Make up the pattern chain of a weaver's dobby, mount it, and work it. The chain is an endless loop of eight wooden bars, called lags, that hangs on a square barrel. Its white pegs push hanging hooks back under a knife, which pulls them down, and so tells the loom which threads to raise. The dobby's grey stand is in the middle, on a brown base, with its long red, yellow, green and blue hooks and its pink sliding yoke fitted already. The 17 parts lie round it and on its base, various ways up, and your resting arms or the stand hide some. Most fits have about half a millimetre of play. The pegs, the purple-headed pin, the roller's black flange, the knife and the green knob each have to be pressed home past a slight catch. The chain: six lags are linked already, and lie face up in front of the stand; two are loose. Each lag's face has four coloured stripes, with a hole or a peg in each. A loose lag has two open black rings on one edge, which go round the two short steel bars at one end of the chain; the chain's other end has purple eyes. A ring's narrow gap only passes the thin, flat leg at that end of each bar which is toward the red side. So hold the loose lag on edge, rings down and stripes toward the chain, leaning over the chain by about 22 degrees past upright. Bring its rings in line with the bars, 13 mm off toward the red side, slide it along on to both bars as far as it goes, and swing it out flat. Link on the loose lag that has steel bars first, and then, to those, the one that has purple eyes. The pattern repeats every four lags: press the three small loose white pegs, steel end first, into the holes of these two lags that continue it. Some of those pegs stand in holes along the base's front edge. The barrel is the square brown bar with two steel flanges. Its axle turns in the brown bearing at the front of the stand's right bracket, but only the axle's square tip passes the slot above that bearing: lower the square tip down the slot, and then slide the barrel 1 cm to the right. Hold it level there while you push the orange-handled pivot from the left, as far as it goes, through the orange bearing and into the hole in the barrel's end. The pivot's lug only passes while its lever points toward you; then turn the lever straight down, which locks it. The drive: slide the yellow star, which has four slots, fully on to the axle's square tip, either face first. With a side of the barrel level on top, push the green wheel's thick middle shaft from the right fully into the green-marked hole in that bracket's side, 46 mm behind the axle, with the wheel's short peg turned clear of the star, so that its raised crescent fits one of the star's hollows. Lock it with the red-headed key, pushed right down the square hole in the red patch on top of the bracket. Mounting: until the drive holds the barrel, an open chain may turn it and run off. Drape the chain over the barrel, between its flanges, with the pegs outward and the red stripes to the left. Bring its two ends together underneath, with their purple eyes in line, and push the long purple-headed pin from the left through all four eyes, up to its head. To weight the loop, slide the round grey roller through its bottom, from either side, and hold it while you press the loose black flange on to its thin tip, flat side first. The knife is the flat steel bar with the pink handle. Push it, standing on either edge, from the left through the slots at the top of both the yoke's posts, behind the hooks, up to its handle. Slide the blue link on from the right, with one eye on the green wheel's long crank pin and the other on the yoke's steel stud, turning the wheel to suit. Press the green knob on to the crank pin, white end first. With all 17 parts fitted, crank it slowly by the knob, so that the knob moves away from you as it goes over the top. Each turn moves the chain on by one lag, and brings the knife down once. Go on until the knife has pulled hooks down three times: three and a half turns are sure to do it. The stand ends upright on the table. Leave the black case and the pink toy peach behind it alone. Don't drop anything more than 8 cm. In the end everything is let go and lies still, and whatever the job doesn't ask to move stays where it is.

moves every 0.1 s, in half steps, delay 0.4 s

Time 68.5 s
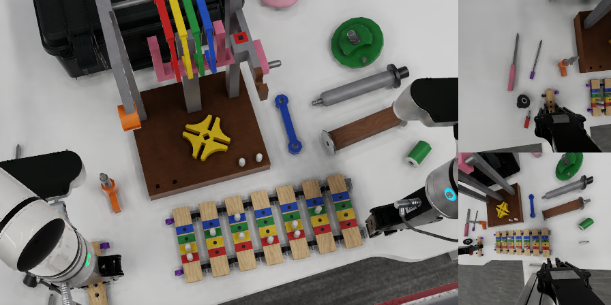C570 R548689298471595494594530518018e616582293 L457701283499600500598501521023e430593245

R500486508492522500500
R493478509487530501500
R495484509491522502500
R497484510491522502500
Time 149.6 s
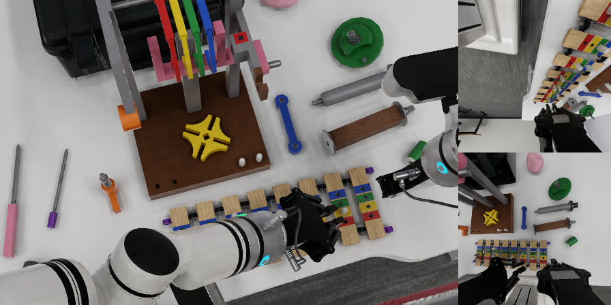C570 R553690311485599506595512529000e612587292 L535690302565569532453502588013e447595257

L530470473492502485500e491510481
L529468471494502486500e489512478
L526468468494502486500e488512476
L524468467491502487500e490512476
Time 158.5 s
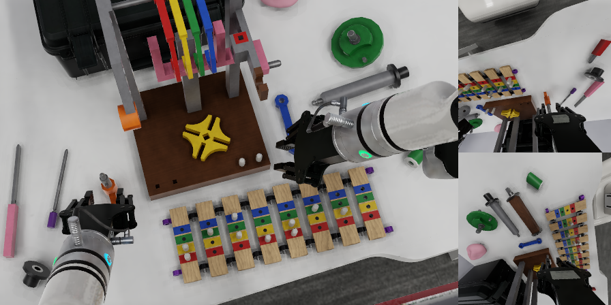C570 R517685321454588514490511401024e596606276 L460691308494577564400499491035e443608211

R494500500497508503500e505494512
R495498505498508501500
R495498505497508503500
R491498502497508503500
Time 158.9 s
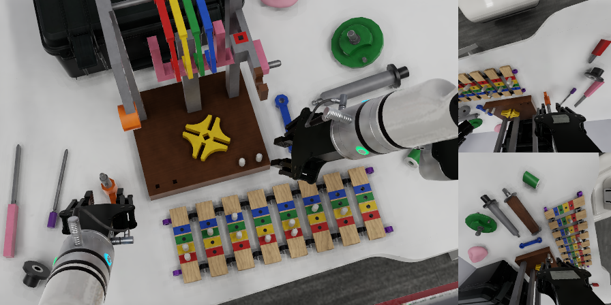C570 R516685321453587515484508402024e596606276 L460691308494577564400499491035e443608211

R494500500497506503500
Re504496509
Re506494510
hold
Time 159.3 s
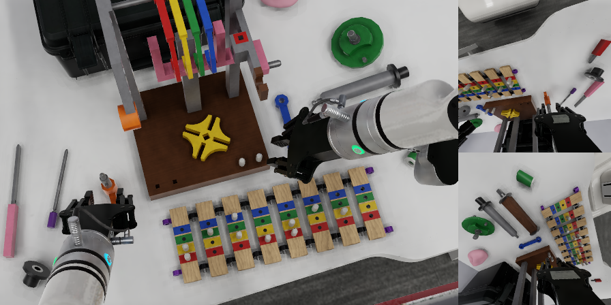C570 R515684322452587516478506403024e596606277 L460691308494577564400499491035e443608211

hold
hold
hold
R495508503
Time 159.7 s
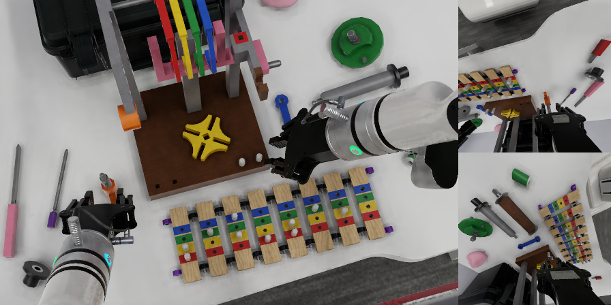C570 R514684322452586515477504403024e597605278 L460691308494577564400499491035e443608211

R491514504
R485516502
R484514500
R485512500
R487512501e493492517
R489510501e497490518
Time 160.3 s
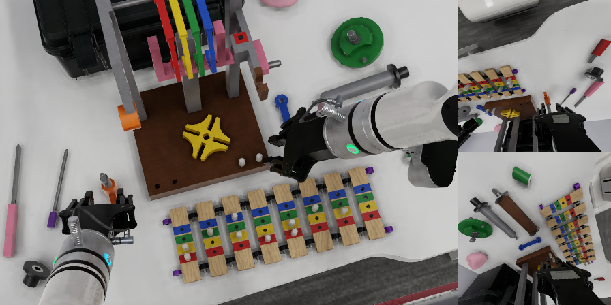C570 R514686323452586516476504403024e595605278 L460691308494577564400499491035e443608211

R496504505
R497506503
R496508499
R494508498
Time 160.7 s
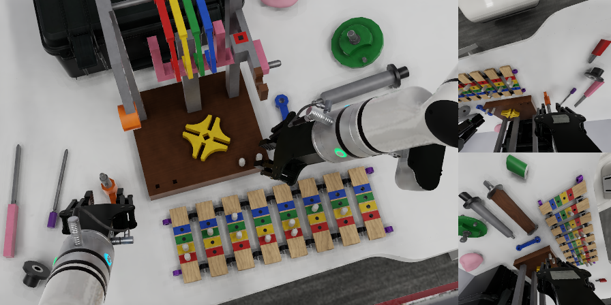C570 R511689322452586515476504403024e593605280 L460691308494577564400499491035e443608211

R494508500
R494508500e498492514
R494506498e500490516
R497504503
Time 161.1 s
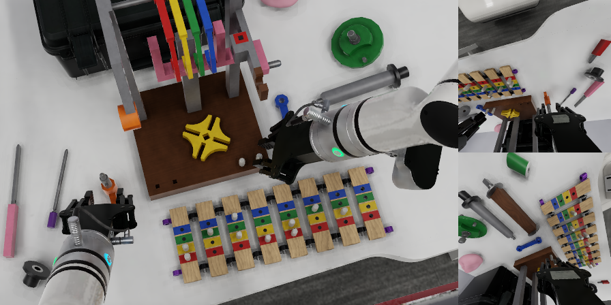C570 R511691323452586516476504403024e593604281 L460691308494577564400499491035e443608211

R499504504
hold
R496504499500500500488
R496506499500500500488
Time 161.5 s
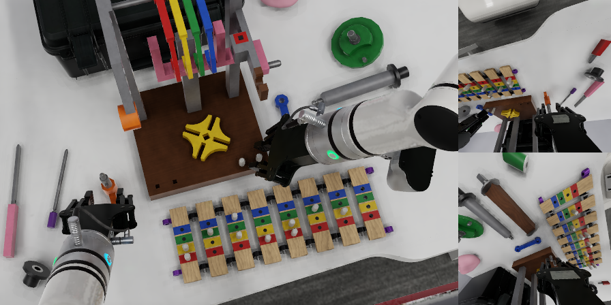C570 R510692323452586515476504403024e592604283 L460691308494577564400499491035e443608211

R494506498500500500492
R496504499e499492512
R496504499e500492515
R499504504
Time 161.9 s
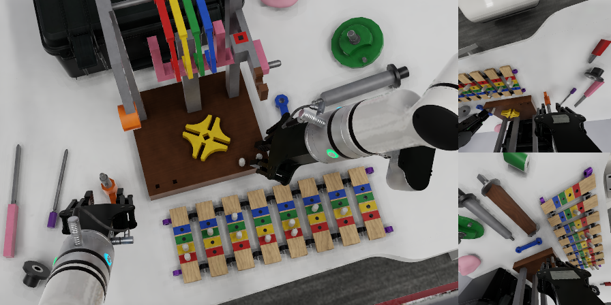C570 R510693324452586516476504403018e592603283 L460691308494577564400499491035e443608211

hold
hold
R497502497
R496504499
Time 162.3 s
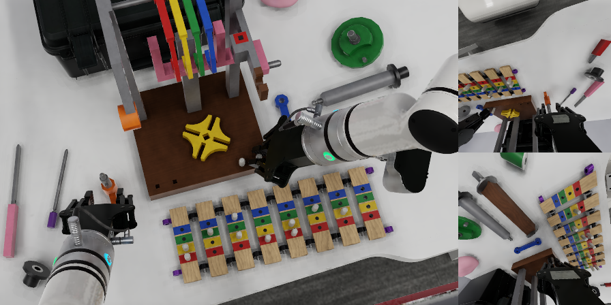C570 R509694323452586516476504403014e591603285 L460691308494577564400499491035e443608211

R496502499500498500487
R498500499500498500487
R498500499500500500494
R498500499500500500494
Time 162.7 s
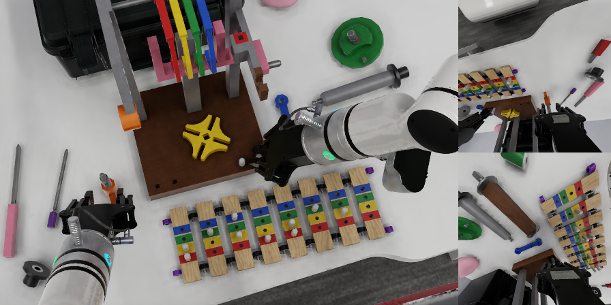C570 R509695324452586516476504403013e591603285 L460691308494577564400499491035e443608211

R498500499500500500494
hold
hold
hold
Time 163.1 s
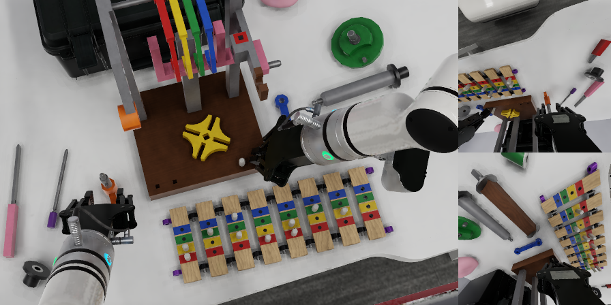C570 R509695324452586516476504403007e591602285 L460691308494577564400499491035e443608211

hold
R512472493
R527446487
R535460487
R541486495499502498494
R536496491
R532494490
R532494488
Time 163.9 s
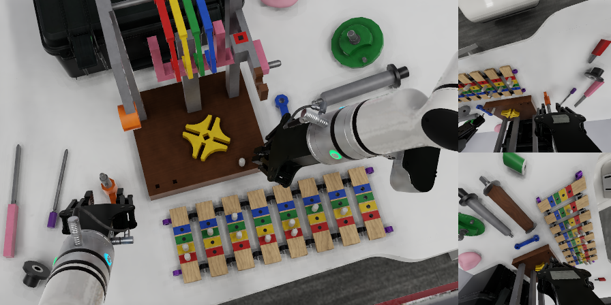C570 R511688322451586515477504403007e595602284 L460691308494577564400499491035e443608211

R534494489
R534494489
R529496494498502499494
R529498492
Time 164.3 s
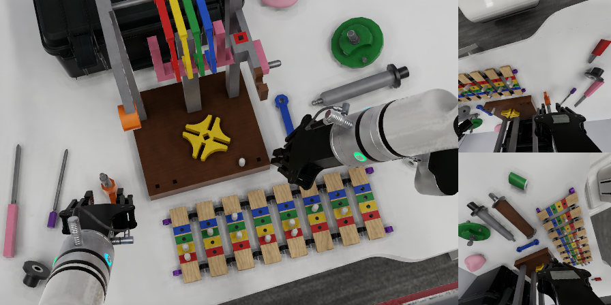C570 R516686320452586515476503403007e601601283 L460691308494577564400499491035e443608211

R530496490
R532496488
R533496486499502498494e523500477
R533496486e523500477
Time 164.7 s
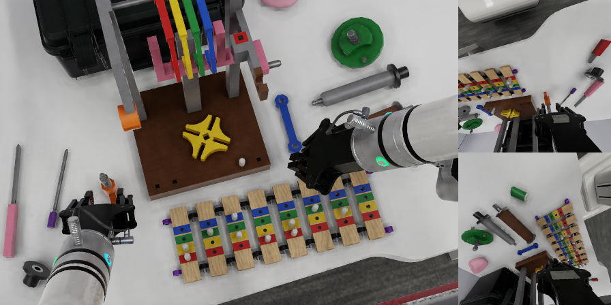C570 R521684318452586515475503403007e607600281 L460691308494577564400499491035e443608211

R532496488
R534496489498502499494
R527498491
R525504492
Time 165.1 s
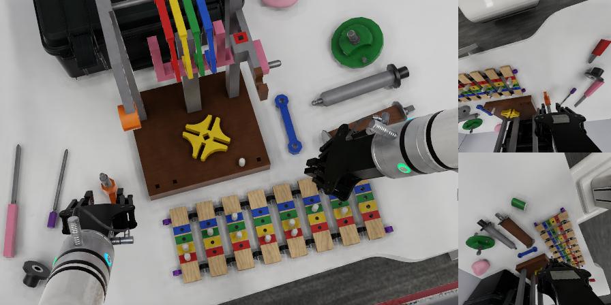C570 R527683316452587515475502403007e611599278 L460691308494577564400499491035e443608211

R526508489
R531510486
R529510485498502499494
R529510485
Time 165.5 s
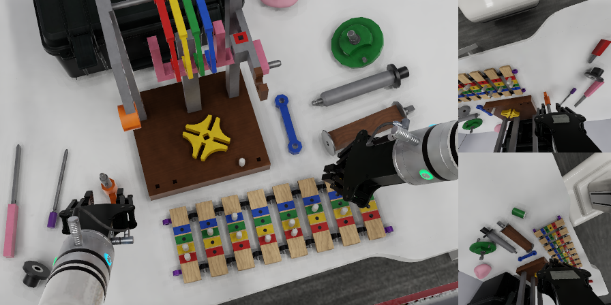C570 R532682314452587514474502403007e615598275 L460691308494577564400499491035e443608211

R530512483
R529512485
R524508488498502499494
R519510491
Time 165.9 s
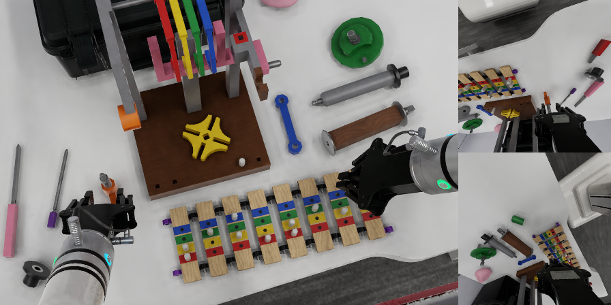C570 R536684311452587514474501404007e619597272 L460691308494577564400499491035e443608211

R517512490
R520516489
R519514491
R517512492
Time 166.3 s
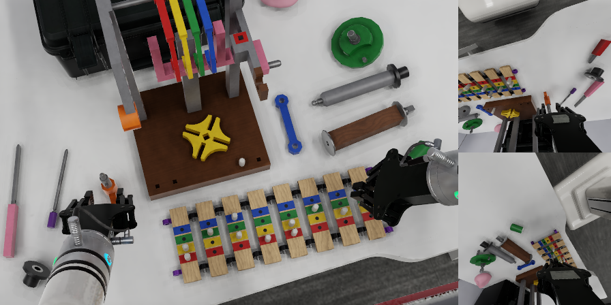C570 R541686309452587514473501404007e622596269 L460691308494577564400499491035e443608211

R515510492498502499494e502504484
R515510492e502504484
R512510493
R510510494
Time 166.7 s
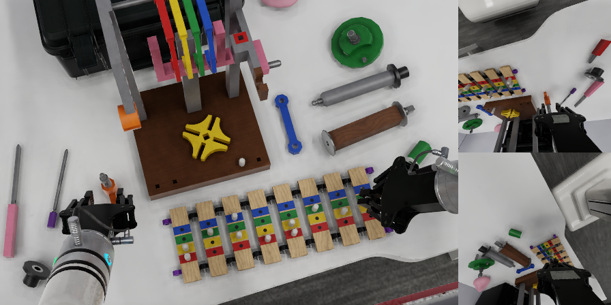C570 R543688307452587514473501404007e623596267 L460691308494577564400499491035e443608211

R510508494
R508506494
R507506498
R505508497
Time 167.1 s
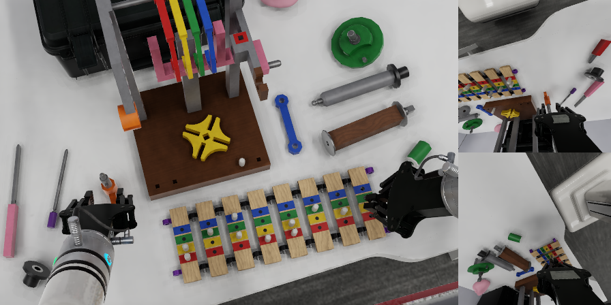C570 R545690306452587514473500404007e623596265 L460691308494577564400499491035e443608211

R505508497
R502508499
R502508499
R501508498
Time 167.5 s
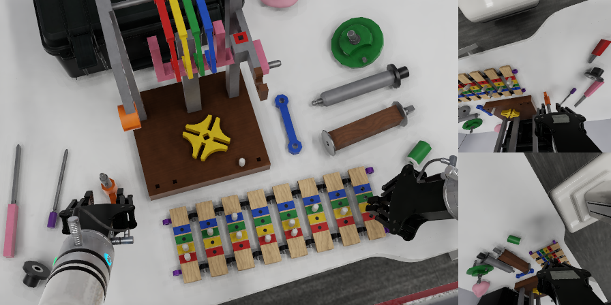C570 R546691306453587514472500404007e623596264 L460691308494577564400499491035e443608211

R501506498
R501506498
R500506500
R501506498
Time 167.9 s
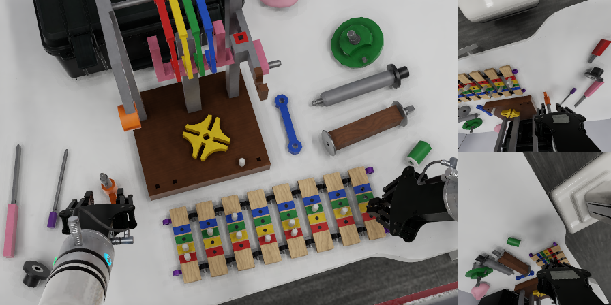C570 R547692306453587514472500404007e623596264 L460691308494577564400499491035e443608211

R500506500
R501506498
R501506498
hold
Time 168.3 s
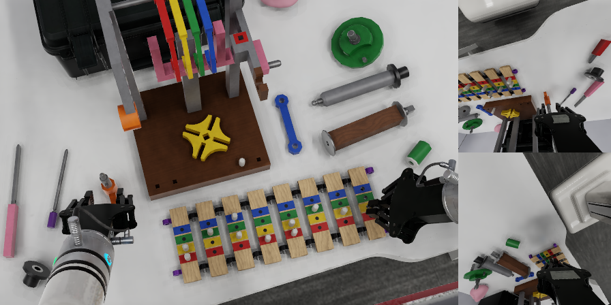C570 R547694306453587514472500404007e623597264 L460691308494577564400499491035e443608211

hold
hold
hold
R502502501
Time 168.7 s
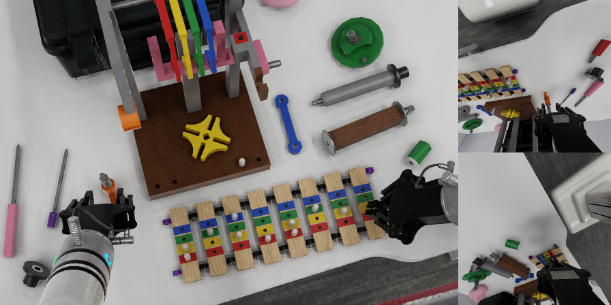C570 R547695305453587514472500404007e622597264 L460691308494577564400499491035e443608211

R502502499501500498494
R502502501
R500504500
R501506498
R500506500
R500504500
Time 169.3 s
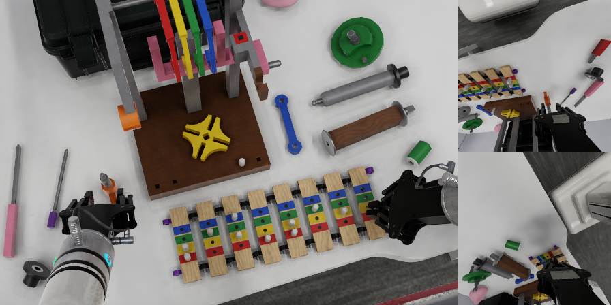C570 R547695305453587514472500404007e622597264 L460691308494577564400499491035e443608211

R500504500
R498502501
R500502500
hold
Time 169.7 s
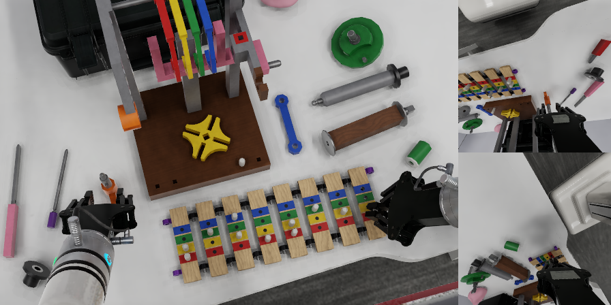C570 R547696305453587514472500404007e622598264 L460691308494577564400499491035e443608211

hold
R500502500
hold
R498502499
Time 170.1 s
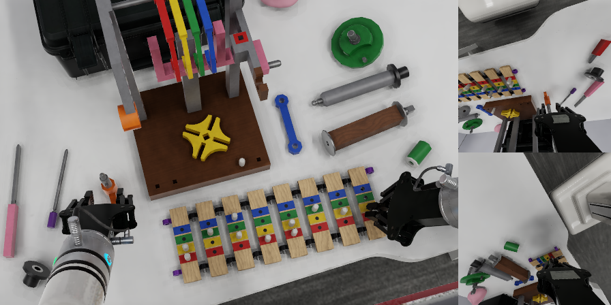C570 R547697305453587514472500404007e621598264 L460691308494577564400499491035e443608211

R500502500
R499502502
R500502500
R500502500
hold
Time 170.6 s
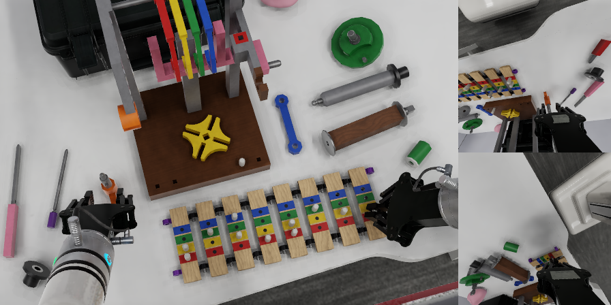C570 R547697305453587514472500404007e621598264 L460691308494577564400499491035e443608211

R500502500
hold
R500502500
R500504500
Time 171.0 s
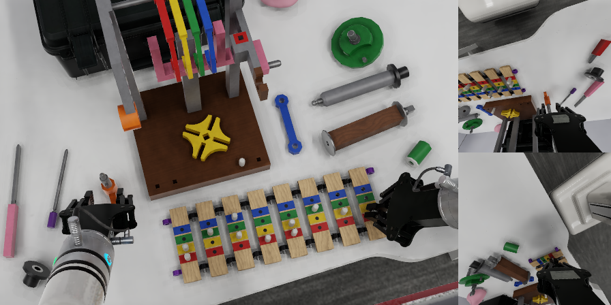C570 R547697305453587514472500404007e621598264 L460691308494577564400499491036e443608211

R500506500
R500506500
R500506500
R502506501
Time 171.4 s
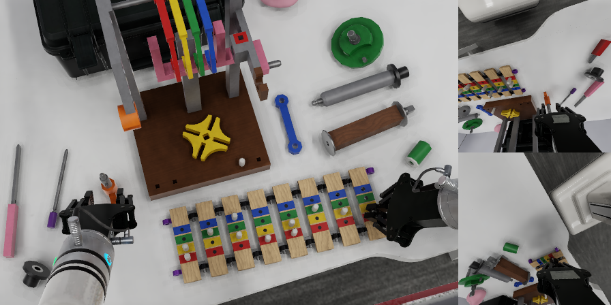C570 R547698305453587514472500404007e621598264 L460691308494577564400499491036e443608211

R502504501
R504504499
R500500500
hold
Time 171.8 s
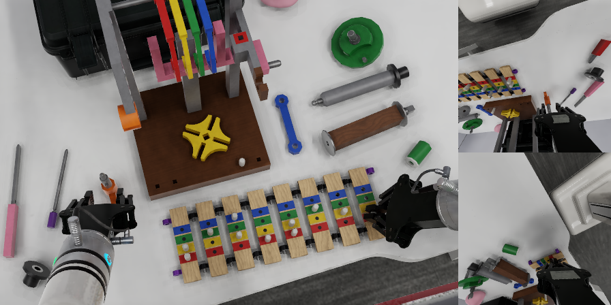C570 R547699305453587514472500404007e621599264 L460691308494577564400499491036e443608211

hold
hold
hold
hold
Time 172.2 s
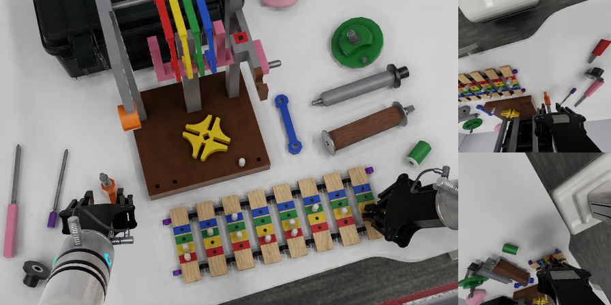C570 R547699305453587514472500404007e620599264 L460691308494577564400499491036e443608211

hold
R500500500499500502514
R500500500499500502506
hold
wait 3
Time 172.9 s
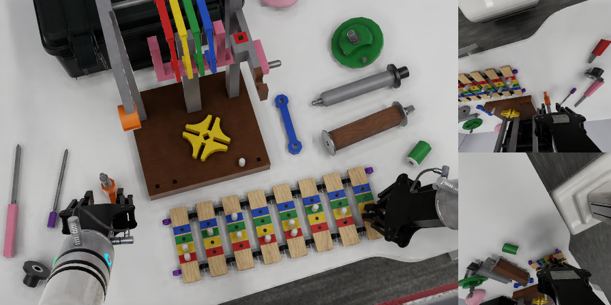C570 R547699305453587513472500404011e620599265 L460691308494577564400499491036e443608211

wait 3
R511484497
R520466495
R529456494
R531456492
R523474494
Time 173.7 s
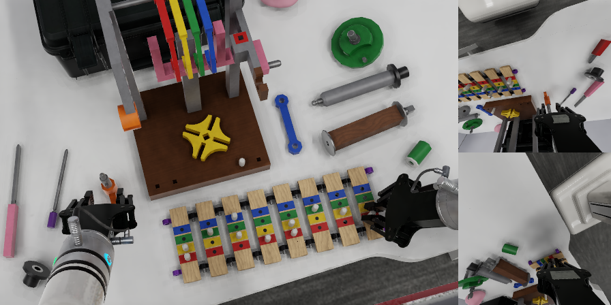C570 R547698305452587514473500404013e621598265 L460691308494577564400499491036e443608211

R511494497
hold
hold
hold
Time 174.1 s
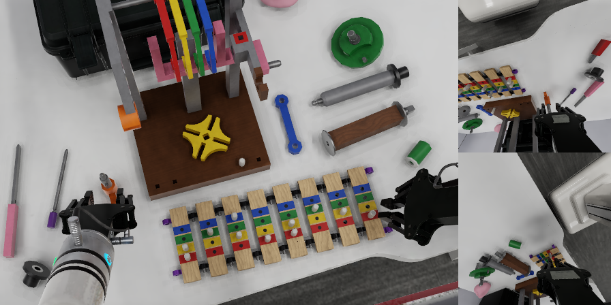C570 R551690304452587514473500404013e627594263 L460691308494577564400499491036e443608211

R489498501500500500513
R477496506500500500513
R468494512502500501509
R467494514
R468494510
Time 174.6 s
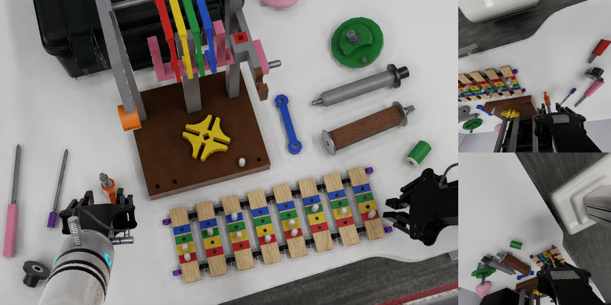C570 R552690304453587514473500404014e627593263 L460691308494577564400499491036e443608211

R476496510
R476496510
R474496511502498501500
R468494512
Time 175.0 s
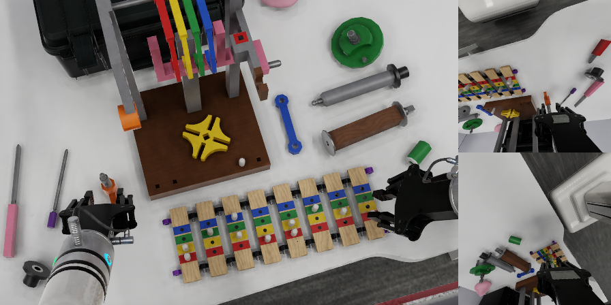C570 R547689306453587514472500404024e624595264 L460691308494577564400499491036e443608211

R470496512
R470496512
R470496512
R470494512502498501500
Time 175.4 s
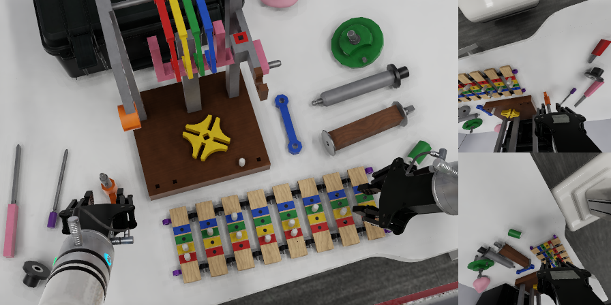C570 R542689308453587514472501404024e621597266 L460691308494577564400499491036e443608211

R470494512
R470496512
R470496512
R470494512502498501500
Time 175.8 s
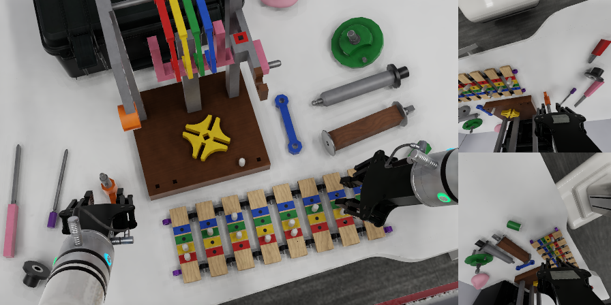C570 R536688310452587514473501404024e617599269 L460691308494577564400499491036e443608211

R470494512e473514507
R468496512e471514506
R468496510
R468494510
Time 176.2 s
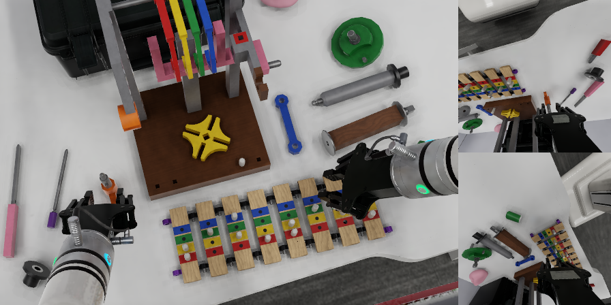C570 R531687312452587515473501404024e613601272 L460691308494577564400499491036e443608211

R470494512502498501500
R470496510
R472496511
R474496509
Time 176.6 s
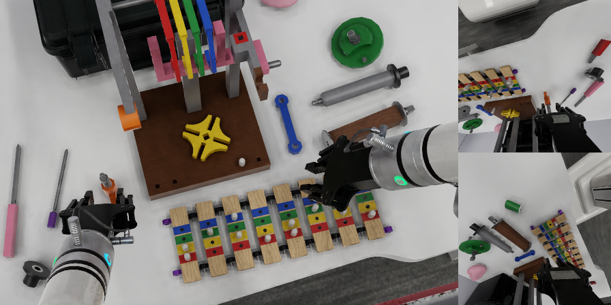C570 R525687314452587515474502404024e608603273 L460691308494577564400499491036e443608211

R474494509
R477496508502498501500
R479496509
R483496508
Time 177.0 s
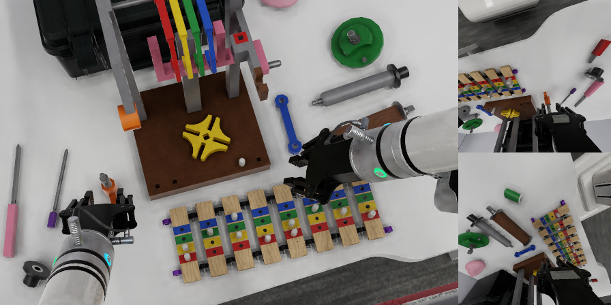C570 R520686316452586515474502403024e604604276 L460691308494577564400499491036e443608211

R483496508
R486498504
R486498504
R488498505
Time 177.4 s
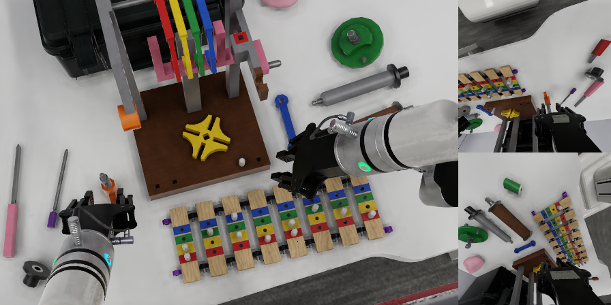C570 R516685317452586515475503403024e601604278 L460691308494577564400499491036e443608211

R488498505
R490498506
R491498504
R491498504
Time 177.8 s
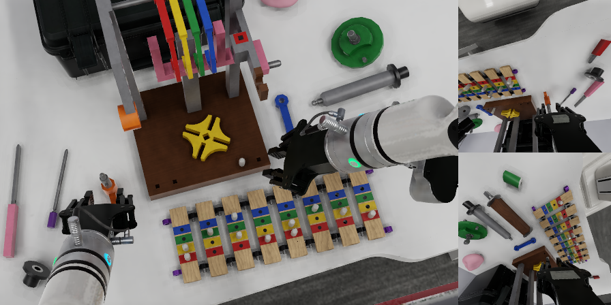C570 R514685318452586515475503403024e599604279 L460691308494577564400499491036e443608211

R491498502
R493498504
R495498505e498492514
R493498504e500492515
